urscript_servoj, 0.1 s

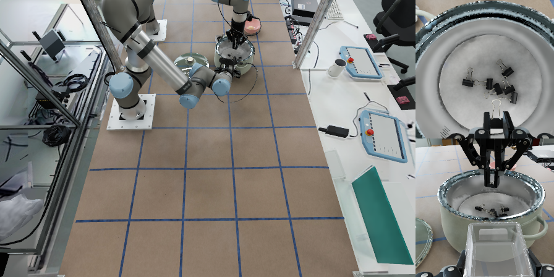R joints 68 -75 121 -120 -28 -109, 549 -188 148, 20 87 -46, 97 -22 0, 64. L joints -112 -121 -76 -73 90 -79, 594 -8 156, -1 0 -100, 83 -55 -1, 18. Camera 429 -1113 1015, 0 48 -88, 100 0 0
servoj([1.1948, -1.3115, 2.1135, -2.0931, -0.4846, -1.8964]) # right
rq_move(70) # right
servoj([-1.9553, -2.1062, -1.3266, -1.2744, 1.5741, -1.3794]) # left
rq_move(203) # left

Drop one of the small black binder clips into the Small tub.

rq_move(185) # right
servoj([-2.0047, -2.0993, -1.2256, -1.3775, 1.5777, -1.2661]) # left
rq_move(255) # left
